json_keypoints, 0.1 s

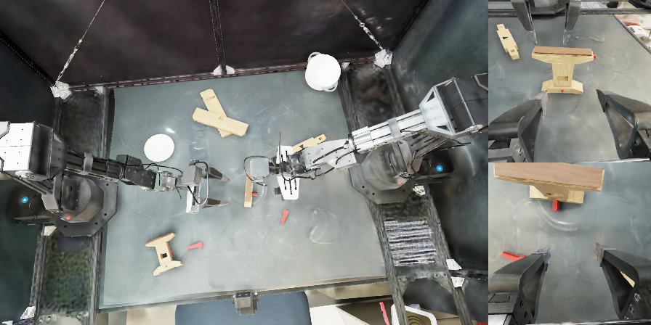R -9 -120 71, 2 34 -94, 100 -4 1, 54. L -24 26 79, -15 -91 -37, -99 13 8, 62. Camera -222 -22 923, 31 -2 -95, -10 -99 -2
{"right": {"points": [-12.4, -160.9, 184.0, -46.2, -118.9, 70.7, 27.2, -121.9, 71.5]}, "left": {"points": [-5.8, 136.0, 124.3, -64.5, 31.7, 82.6, 16.2, 20.9, 75.9]}}

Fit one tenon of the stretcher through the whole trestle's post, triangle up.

{"right": {"points": [3.6, -191.3, 195.0, -34.0, -151.2, 82.0, 40.4, -150.0, 82.2]}, "left": {"points": [-13.5, 157.6, 135.1, -71.7, 53.4, 91.8, 9.8, 46.1, 79.0]}}
